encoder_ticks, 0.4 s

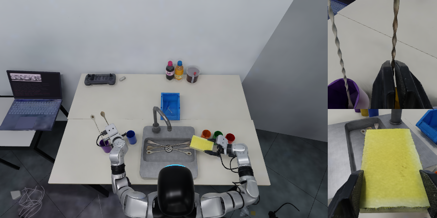R joints -27 -68 17 18 49 2 74, 300 -182 135, 29 88 -38, 95 -32 -2, 58. L joints -36 32 17 -3 -48 58 45, 388 327 127, 74 50 -45, 55 -83 -1, 4. Camera -86 32 1086, 54 1 -84, 0 -100 -1
1739,1276,2239,2253,2600,2067,2885,58,1638,2408,2236,2010,1503,2712,2565,4

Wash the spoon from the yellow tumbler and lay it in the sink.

1739,1276,2239,2253,2600,2067,2885,35,1611,2423,2256,1977,1492,2746,2582,0
